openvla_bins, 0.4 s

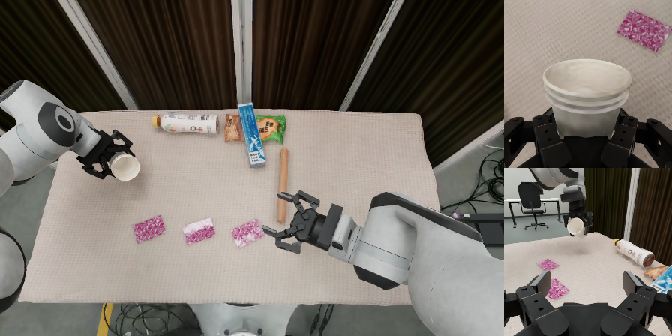R 52 108 760, -88 -32 35, 44 -82 36, 85. L -373 -8 894, 38 46 81, -58 79 -18, 55. Camera 914, 1 -39 -92

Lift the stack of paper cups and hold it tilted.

89 122 132 128 128 128 255 142 139 118 110 153 89 166
